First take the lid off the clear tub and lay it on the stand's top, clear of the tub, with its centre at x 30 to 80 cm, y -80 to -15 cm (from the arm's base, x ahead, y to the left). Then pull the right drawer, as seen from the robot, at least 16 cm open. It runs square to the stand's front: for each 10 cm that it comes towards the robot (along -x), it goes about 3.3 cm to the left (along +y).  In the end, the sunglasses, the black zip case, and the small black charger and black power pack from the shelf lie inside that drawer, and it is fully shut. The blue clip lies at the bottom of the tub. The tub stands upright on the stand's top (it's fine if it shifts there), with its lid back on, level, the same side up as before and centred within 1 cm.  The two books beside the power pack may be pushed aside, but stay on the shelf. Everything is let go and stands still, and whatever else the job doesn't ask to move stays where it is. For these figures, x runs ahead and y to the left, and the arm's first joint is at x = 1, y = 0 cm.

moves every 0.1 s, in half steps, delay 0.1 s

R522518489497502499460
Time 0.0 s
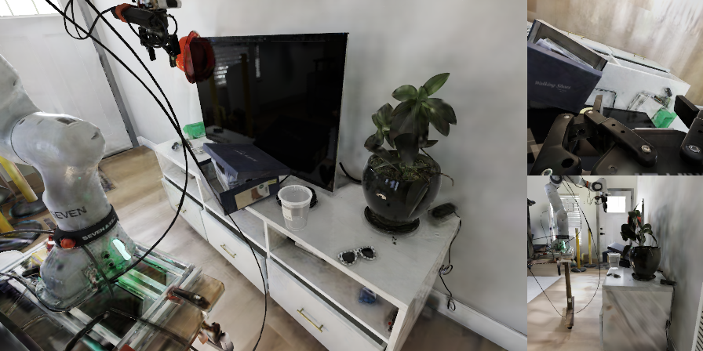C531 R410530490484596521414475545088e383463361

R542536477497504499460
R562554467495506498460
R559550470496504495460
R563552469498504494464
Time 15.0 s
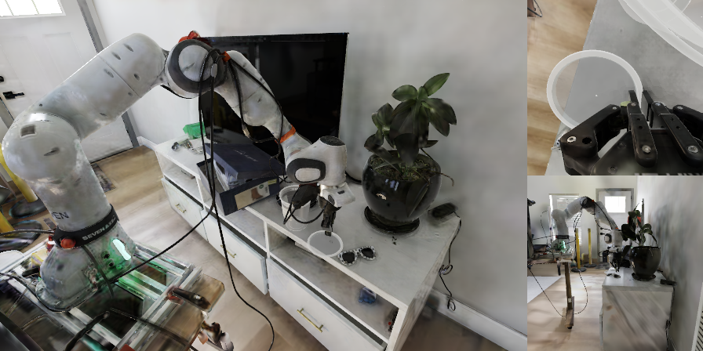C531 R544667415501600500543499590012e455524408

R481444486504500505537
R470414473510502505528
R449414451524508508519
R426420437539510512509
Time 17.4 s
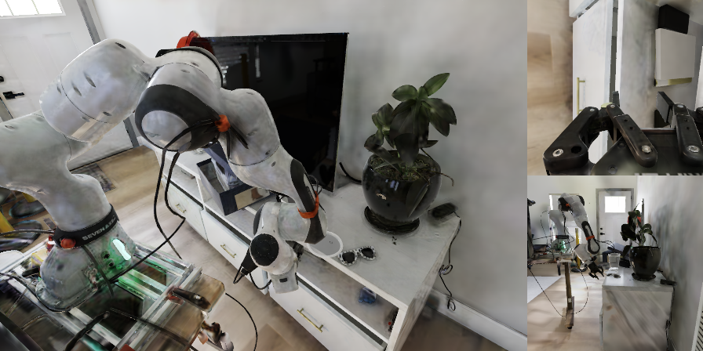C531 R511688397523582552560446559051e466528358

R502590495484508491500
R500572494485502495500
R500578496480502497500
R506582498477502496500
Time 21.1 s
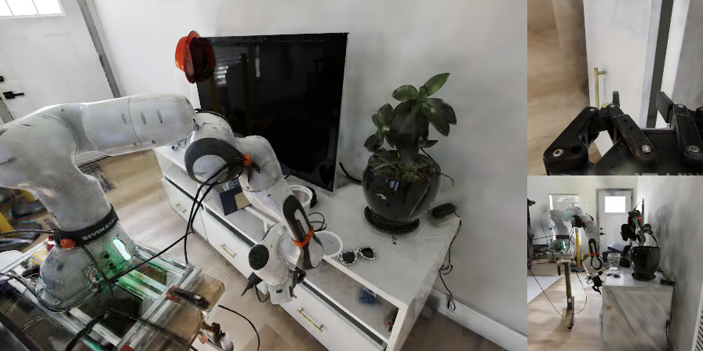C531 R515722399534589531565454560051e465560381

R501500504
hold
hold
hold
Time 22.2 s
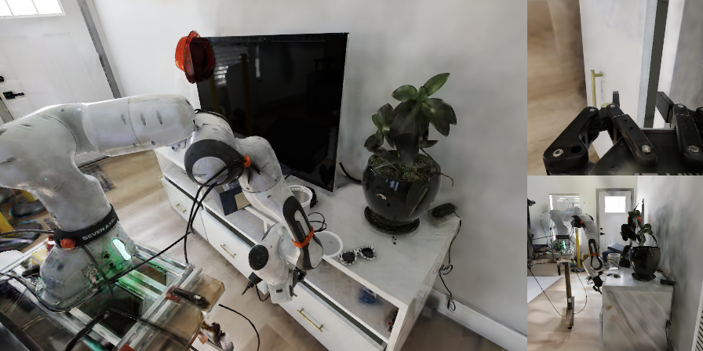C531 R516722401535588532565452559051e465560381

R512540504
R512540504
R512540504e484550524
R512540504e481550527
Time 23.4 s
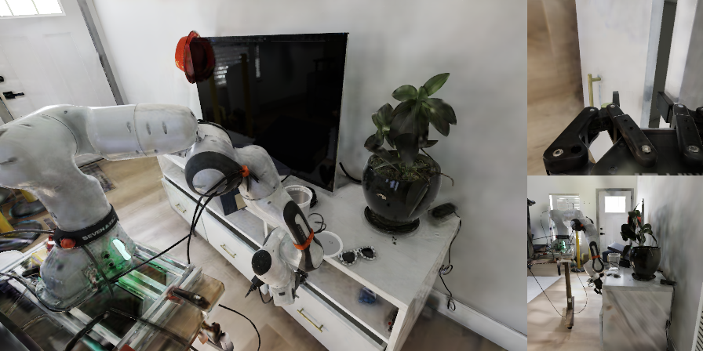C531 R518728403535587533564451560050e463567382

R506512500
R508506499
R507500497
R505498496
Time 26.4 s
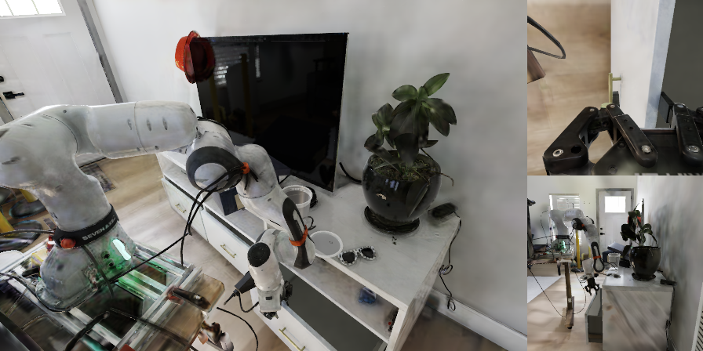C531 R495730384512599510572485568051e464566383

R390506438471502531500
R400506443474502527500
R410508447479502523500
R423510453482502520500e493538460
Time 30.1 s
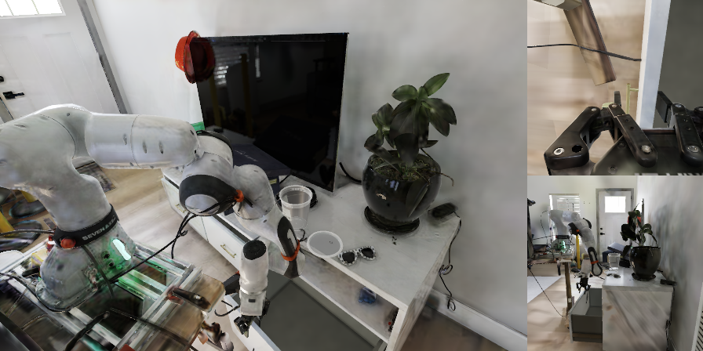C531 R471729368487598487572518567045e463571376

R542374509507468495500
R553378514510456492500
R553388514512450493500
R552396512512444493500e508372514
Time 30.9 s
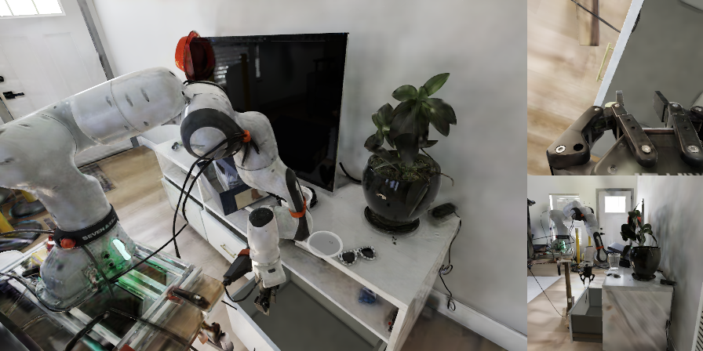C531 R491700371501599488538511592042e467541382

R541410529507440495500
R542416535504440494500
R544420541504440494500e478414526
R542424548503440492500
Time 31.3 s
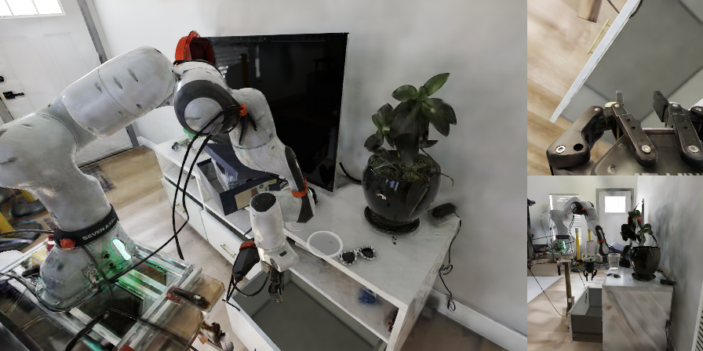C531 R498689374506599489515510598042e465531384

R542426548502440493500e473422534
R542426546499442492500e471424535
R541428548499442492500
R538428547499442492500
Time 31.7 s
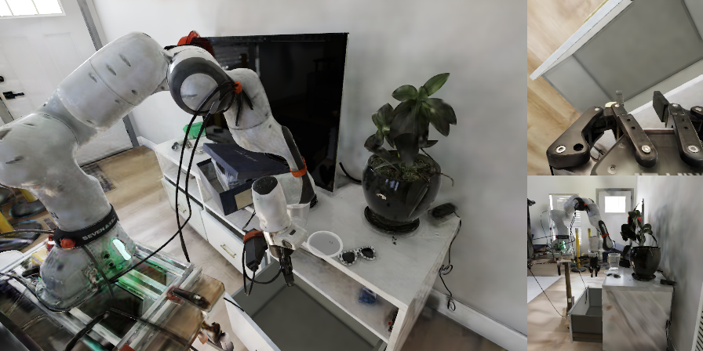C531 R507680381514598490488512599042e462523389

R536428548497442493500
R535426546498440494500e468430512
R535426544498440494500e470432501
R533424541498440494500
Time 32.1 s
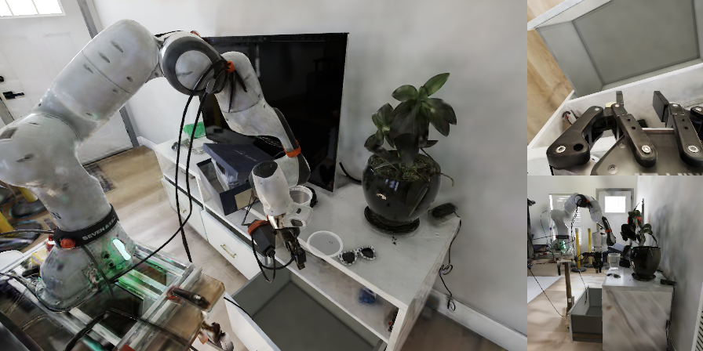C531 R515670389522597491463517591042e458516395

R531424540496442495500
R521420543497440497500
R518418545497440497500
R511414539495440498500e451420502
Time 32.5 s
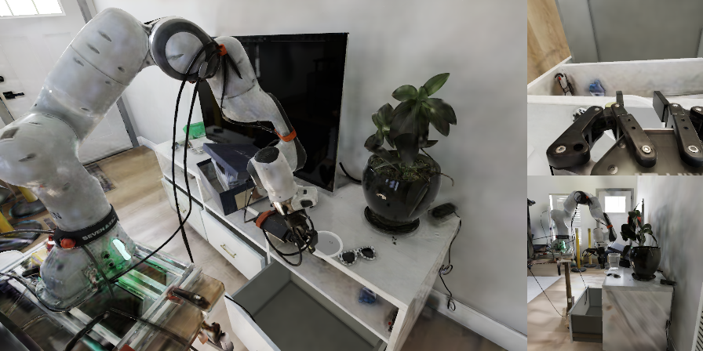C531 R523659394529596494441523578042e455509396

R505410535495440498500e450418494
R498410529496442500500
R496410523496442500500
R495408519494440500500
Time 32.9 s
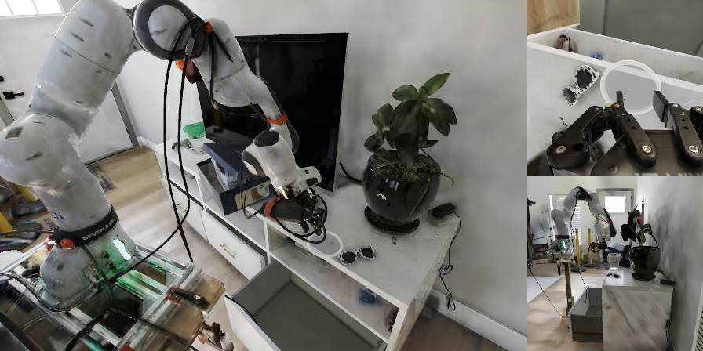C531 R528646399535594499422530555042e448499397

R490410519494440500500
R484412519493440503500
R476414522493440503500
R466422533491440504500
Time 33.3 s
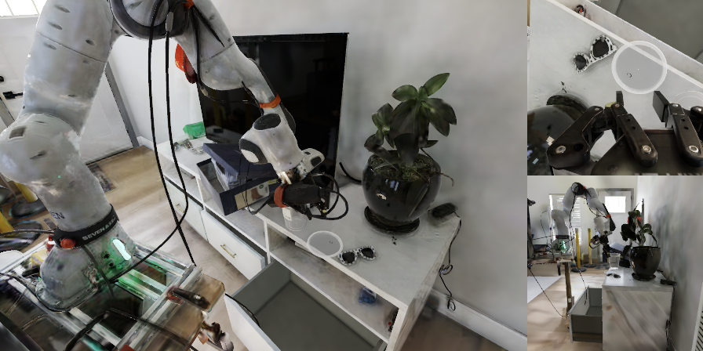C531 R532633402537593504411534531042e441490396

R455430544491440504500
R440448560491440504500e441444480
R430462573489442504500
R435478558491454506500
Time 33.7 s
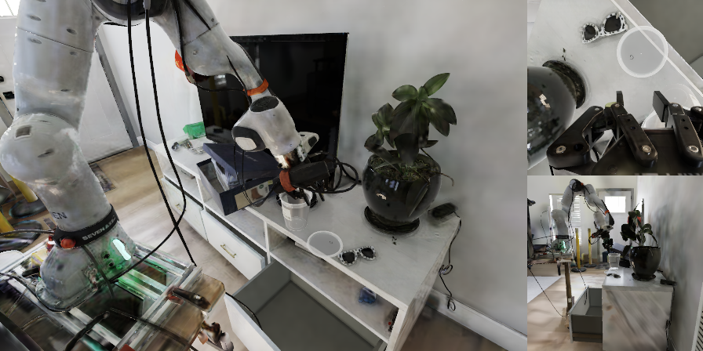C531 R530624408537592508407537507042e435484395

R432490563493458505500
R431496566493458505500
R436498566493460505500
R434498573493458503500
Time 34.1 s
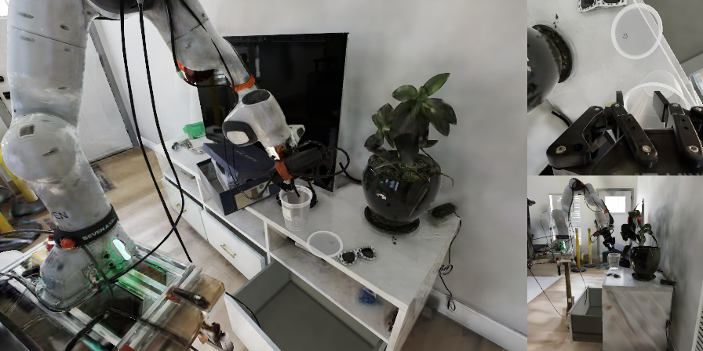C531 R522623420535593512408537486042e430481397

R432496578492458501500
R431496577492458501500
R431496577491458499500
R431496577490456497500
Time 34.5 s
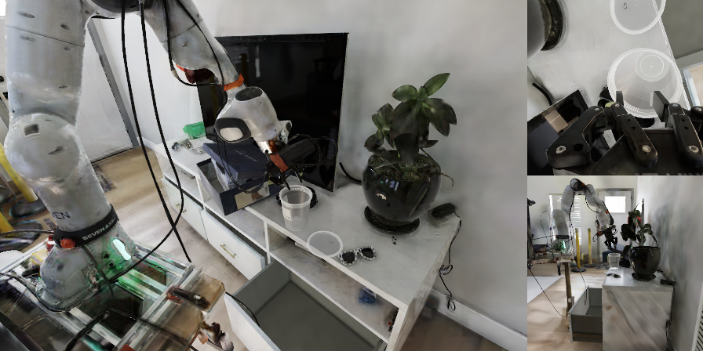C531 R514623433533593516412536468042e427480399

R437496568490458497500
R440508567490456497500
R442520566488454496500
R454522548490460495500
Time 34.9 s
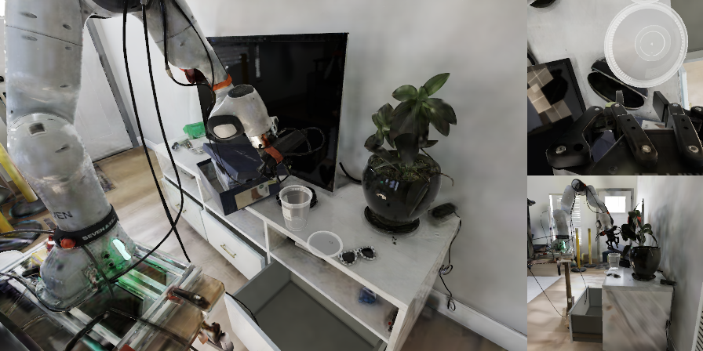C531 R508623443531593518419536453042e425480402

R466548539487462494500e524524516
R476570531485462495500
R484578524483464496500
R493580520486468497500
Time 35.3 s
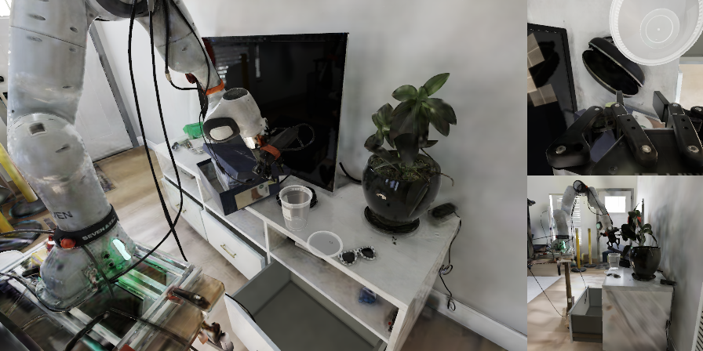C531 R502628450530594519430535437042e426483404

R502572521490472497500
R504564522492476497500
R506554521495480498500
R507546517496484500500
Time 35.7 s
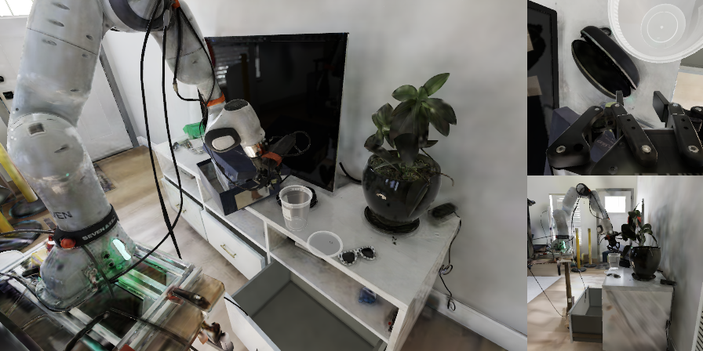C531 R501638452530594516439532427042e431489409

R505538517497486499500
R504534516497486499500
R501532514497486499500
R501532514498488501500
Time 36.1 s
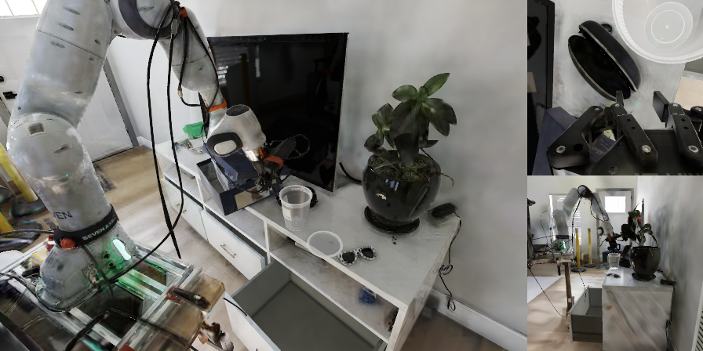C531 R502641453530594516442531424042e433492410

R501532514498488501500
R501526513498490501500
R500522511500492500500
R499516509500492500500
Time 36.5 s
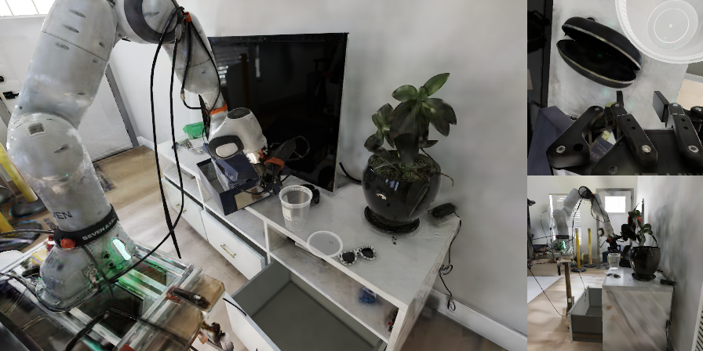C531 R502644453530594516445530422042e434494412

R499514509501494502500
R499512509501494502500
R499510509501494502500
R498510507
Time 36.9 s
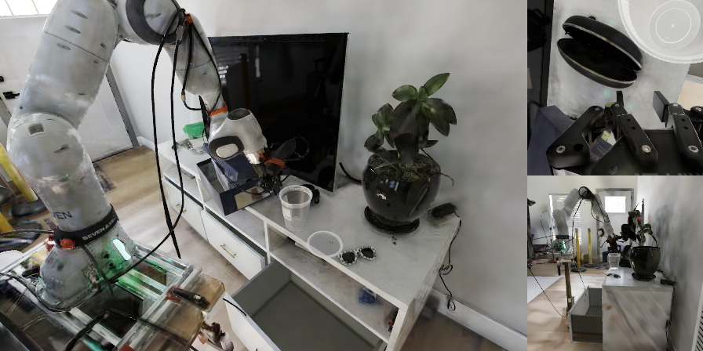C531 R502644454530594516446530421042e435495412

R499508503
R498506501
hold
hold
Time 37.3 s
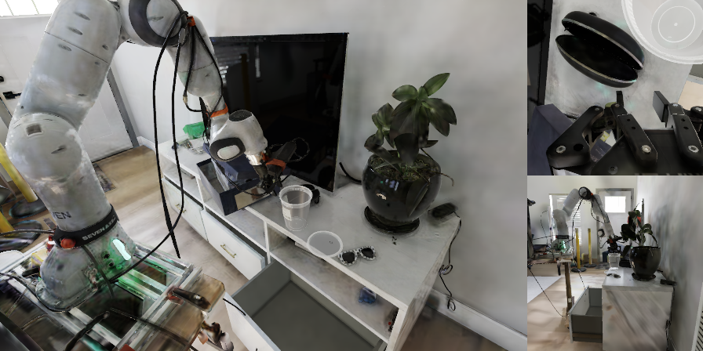C531 R502646454529594517447530420042e436495411

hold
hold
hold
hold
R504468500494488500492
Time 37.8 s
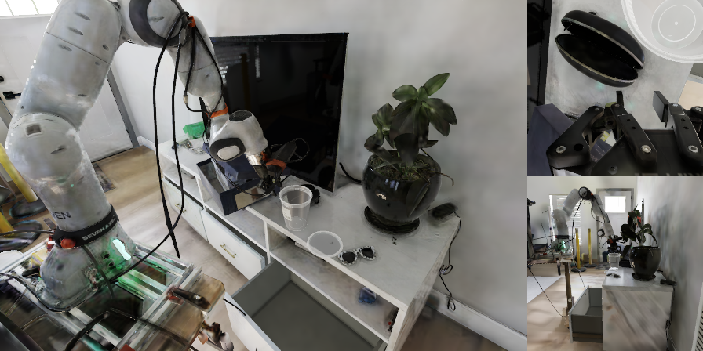C531 R502646454529594517447530421042e435495412

R508436499486476501492
R512408497480464504495
R508386499476458505500
R512392491476454505500
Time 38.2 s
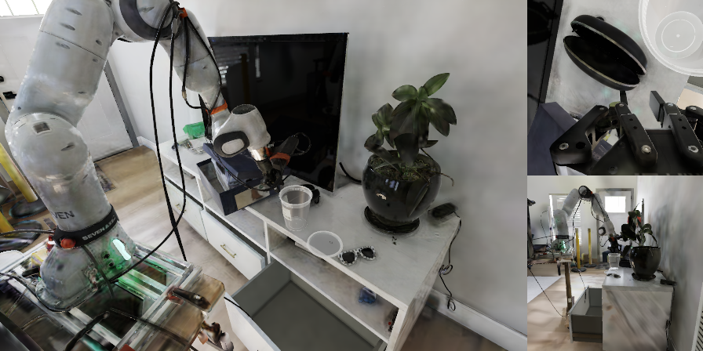C531 R505638455527595513458524413034e430491413

R515408479474454506500
R526438462475454508500
R538460450473454508500
R548480447473454508500
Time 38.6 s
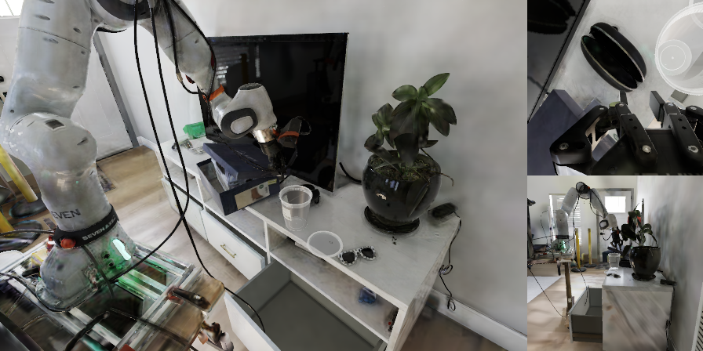C531 R509628453524597508475514404034e423485412

R551490450474454506500
R538494466481466505500e528504478
R525516477487478505500e533512485
R513532489493488505500
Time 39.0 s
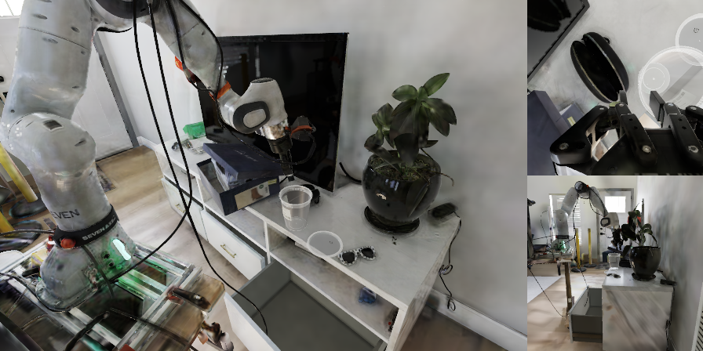C531 R517626445523597501495502400034e426486410

R505540496496494506500
R503540501498496505500
R504534505
R505526507e526516494
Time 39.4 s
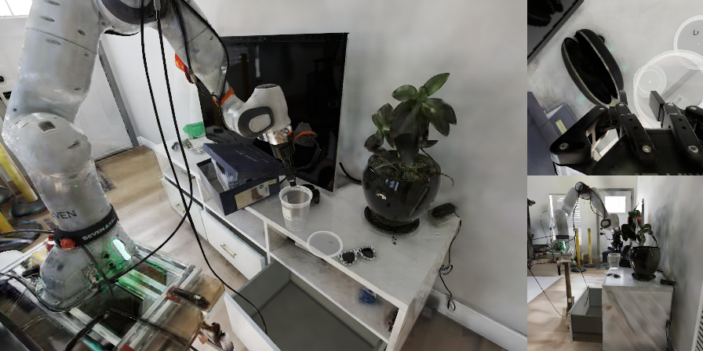C531 R517631444520598499496500400034e429488409

R506520504e524512490
R508518503
R507518502
R506516504
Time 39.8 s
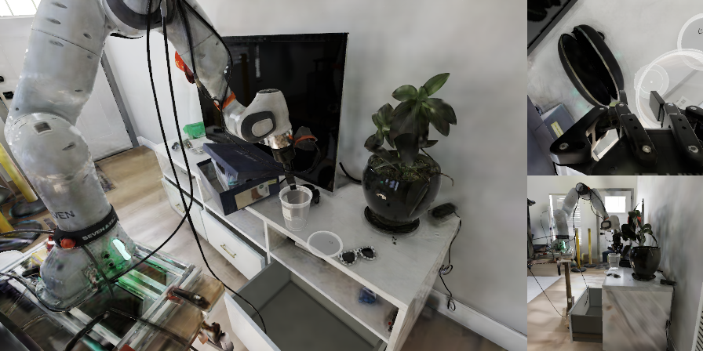C531 R517635444520598499498500400034e432490409

R505512507
R505508507
R505502507
R504500505
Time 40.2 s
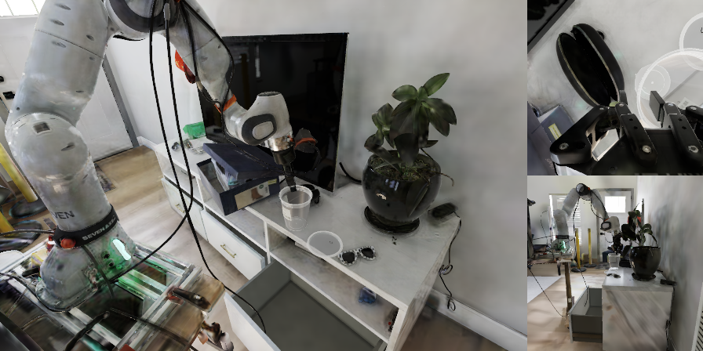C531 R517637444519598499498500400034e433491409

R504500505
R503500503
hold
hold
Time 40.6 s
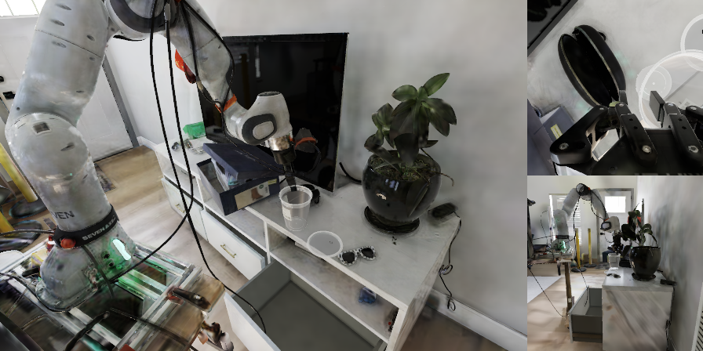C531 R517636445520598500498500400034e433491409

hold
hold
hold
R500500500500500500466
R500500500500500500466
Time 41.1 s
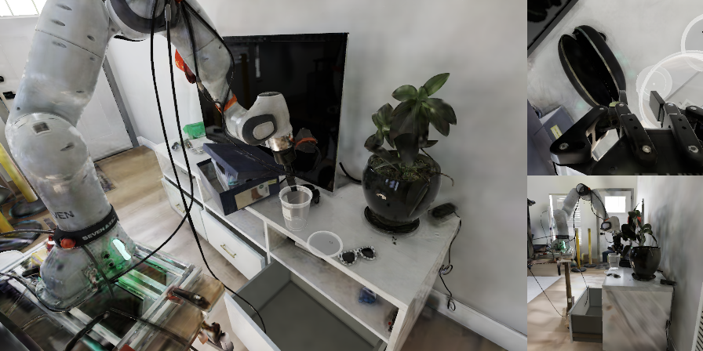C531 R517637445520598500498500400031e434491409

R500500500500500500470
R500500500500500500480
R500500500500500500490
R499500498500500500495
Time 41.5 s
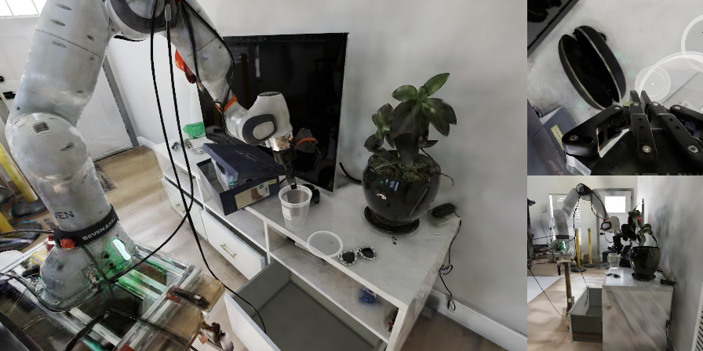C531 R518637445520598500498500400006e434491409

R499500498500500500495
R499500498500500500495
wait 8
R511496500
R522492502
R542492503
R552494505
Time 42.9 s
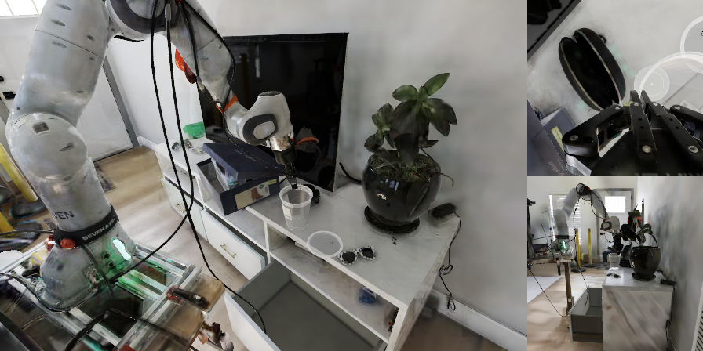C531 R520636445521598500497501400006e434492409

R548500507
R542504507e531520490
R535504508497496503495e528520489
R531502507498496505495
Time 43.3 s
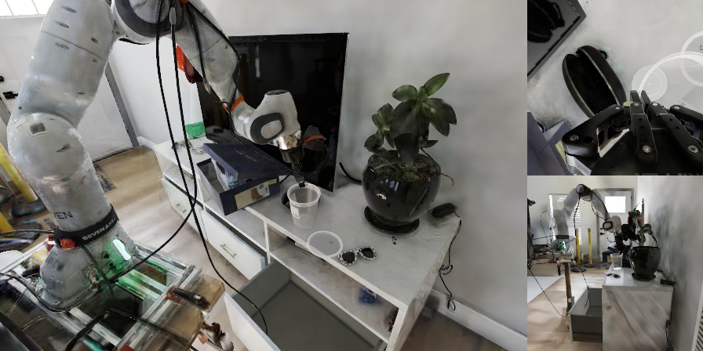C531 R526635445522598501497502400006e437493408

R527504504498500505495
R523504504496500506495
R517504504496500506495
R513506506496498506495
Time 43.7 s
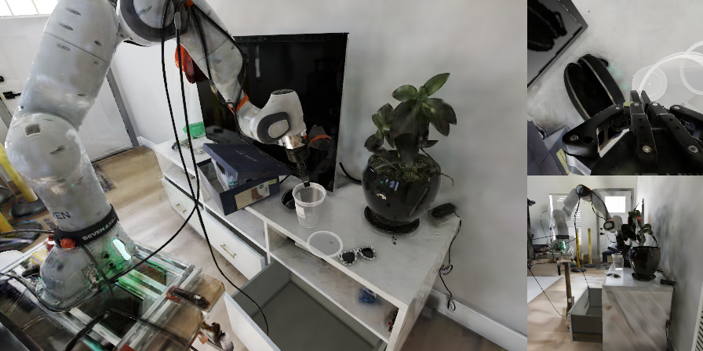C531 R530635445522598501498502400006e440495406

R513510506
R513512506
R508510503e517514493
R505510502e514510492
